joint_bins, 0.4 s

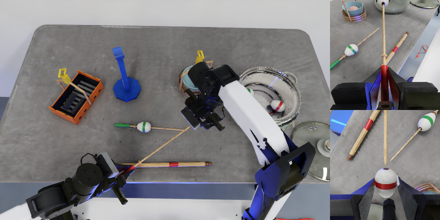R joints 29 107 103 -83 -5 -98, 315 -123 151, -3 9 -100, 81 59 3, 41. L joints -57 37 26 -25 -4 -1, 151 96 132, 47 -64 -61, -80 -60 0, 13. Camera -6 -1 852, 45 -1 -89, 1 -100 2

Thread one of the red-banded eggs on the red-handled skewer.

128 128 129 128 128 128 0 128 128 128 128 128 128 0
